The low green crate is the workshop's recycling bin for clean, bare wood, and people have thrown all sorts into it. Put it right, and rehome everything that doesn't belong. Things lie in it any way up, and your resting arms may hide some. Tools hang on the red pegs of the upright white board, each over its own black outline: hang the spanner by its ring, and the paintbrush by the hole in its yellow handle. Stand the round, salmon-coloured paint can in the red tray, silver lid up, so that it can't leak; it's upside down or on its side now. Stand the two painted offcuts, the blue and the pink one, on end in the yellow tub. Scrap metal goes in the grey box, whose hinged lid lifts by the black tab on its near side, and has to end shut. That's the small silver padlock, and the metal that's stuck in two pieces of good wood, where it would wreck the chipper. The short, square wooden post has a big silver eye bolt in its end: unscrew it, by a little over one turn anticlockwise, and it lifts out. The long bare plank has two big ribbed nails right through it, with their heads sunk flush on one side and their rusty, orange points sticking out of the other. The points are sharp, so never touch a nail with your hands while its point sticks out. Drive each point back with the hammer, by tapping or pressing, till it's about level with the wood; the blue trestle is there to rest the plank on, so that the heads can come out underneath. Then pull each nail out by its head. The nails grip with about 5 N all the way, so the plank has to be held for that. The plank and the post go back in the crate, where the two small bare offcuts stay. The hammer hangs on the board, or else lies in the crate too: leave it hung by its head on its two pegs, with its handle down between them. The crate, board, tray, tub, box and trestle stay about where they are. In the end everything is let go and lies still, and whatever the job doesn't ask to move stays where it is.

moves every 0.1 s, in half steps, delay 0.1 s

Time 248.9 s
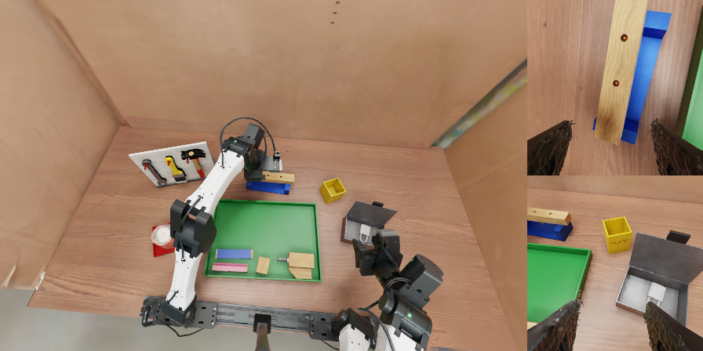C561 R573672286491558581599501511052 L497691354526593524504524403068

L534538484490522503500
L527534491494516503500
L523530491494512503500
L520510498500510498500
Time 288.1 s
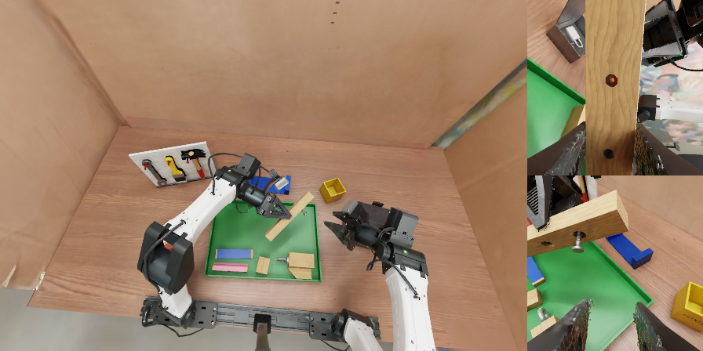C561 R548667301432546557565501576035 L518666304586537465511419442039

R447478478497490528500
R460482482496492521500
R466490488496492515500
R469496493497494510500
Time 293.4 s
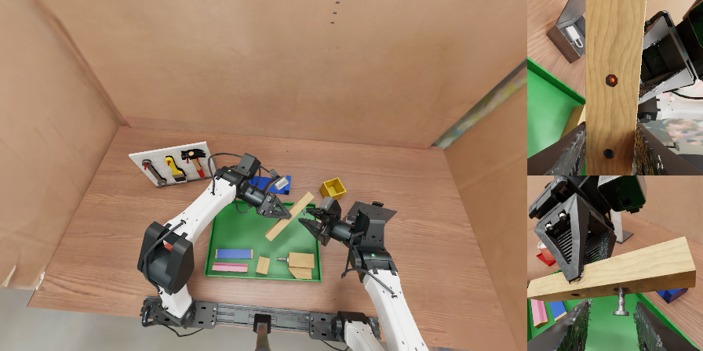C561 R529667304421534552558511581035 L518666304586537465511419442039

R505506509
R505506509
R505506509
R505506509
R505506509
R505506509
R505506509
R505502508
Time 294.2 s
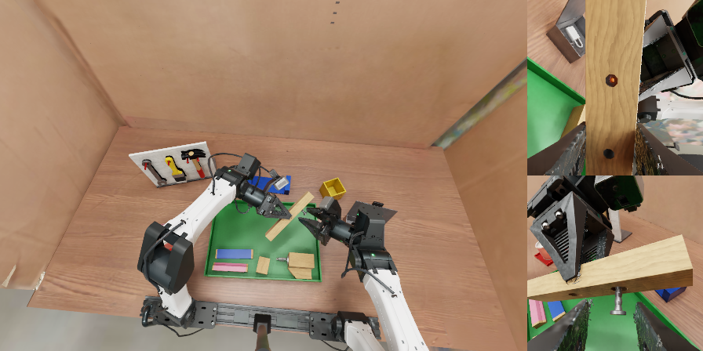C561 R529667304422534552559511580035 L518666304586537465511419442039

R502498504
R502496504
R502496504
R500496504
R500496504
R500496504
R500496502
R500496502
R500496502
R500496502
R500496502
R500496502
R500496502500500500495
R500496502500500500495
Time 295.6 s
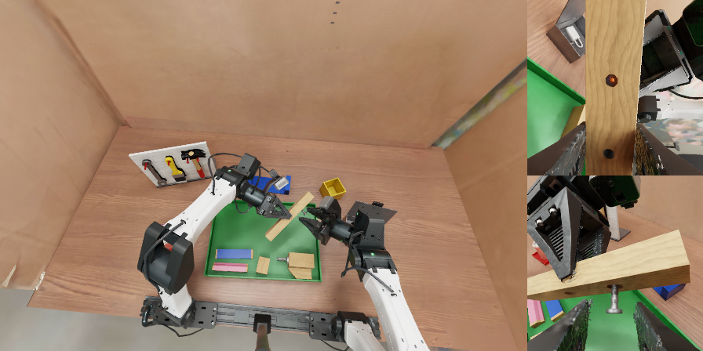C561 R529668305423535553559511580034 L518666304586537465511419442039

R500496502502500500494
R500494502502500500494
R500494502502500500494
R500494502502500500494
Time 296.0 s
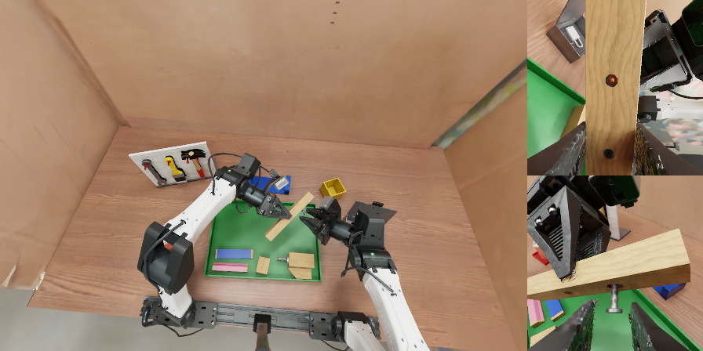C561 R529668305423535553559511580026 L518666304586537465511419442039

R500494502502500500494
R500494502502500500494
R500494502502500500494
R500496502502500500494
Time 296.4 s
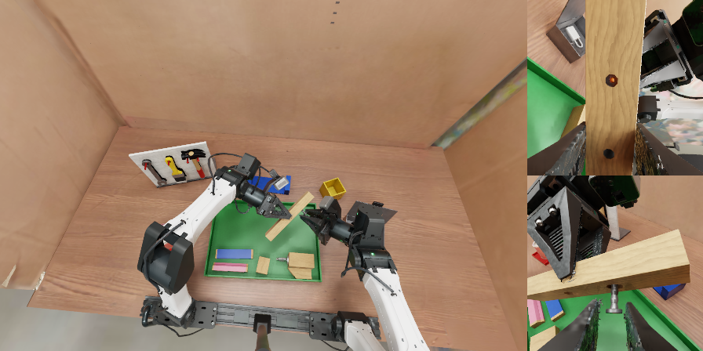C561 R529668305423535553560511580017 L518666304586537465511419442039

R500498502500500500494
R500498500500500500495
R500498500500500500495
R500498502500500500495
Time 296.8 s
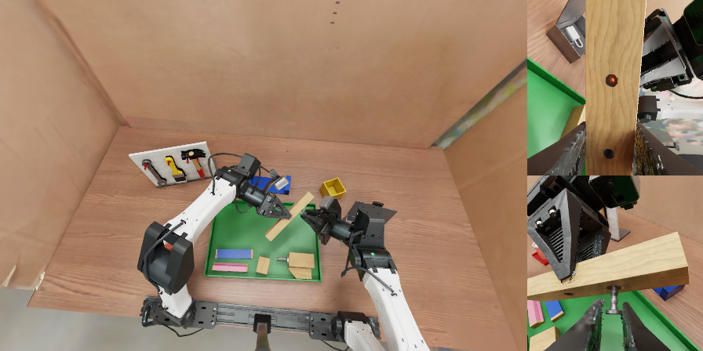C561 R529668305423535553560511580013 L518666304586537465511419442039

R500498502500500500507
hold
hold
hold
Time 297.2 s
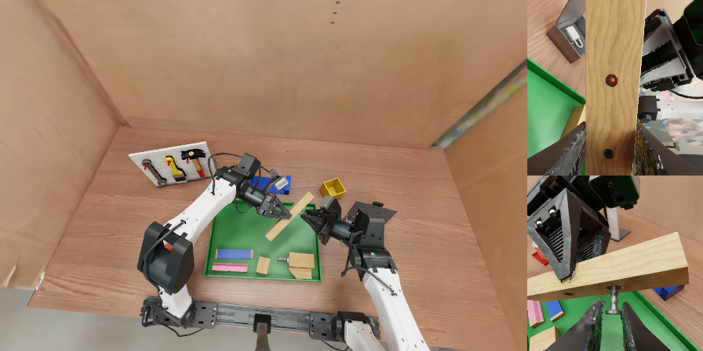C561 R529668305423535553559511580013 L518666304586537465511419442039

R506508499496504500500 L498494504504498498490
R512516497494506501500 L497488508506498497490
R515520490492504501500 L495484511508496497490
R516526480490504501500 L493480513508496497490
R519528474490502501500 L493480511508496497490
R523528469494500503500 L495478509508498495490
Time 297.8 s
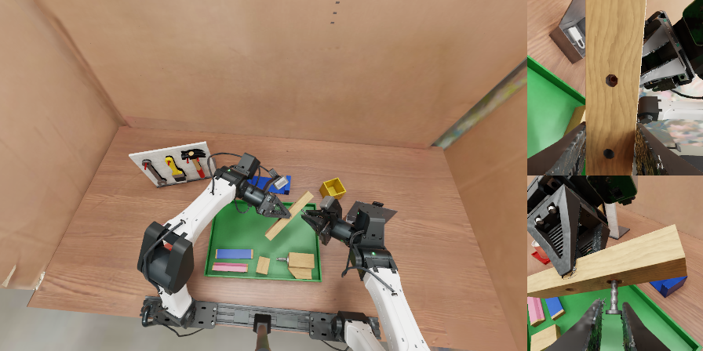C561 R530669305423537553560513579013 L518667305586538466512419442039

R524526465 L498478504508498495490
R522524463 L498478502508500495490
R514520466 L498478502508500495490
R511516471 L498478500506500495490
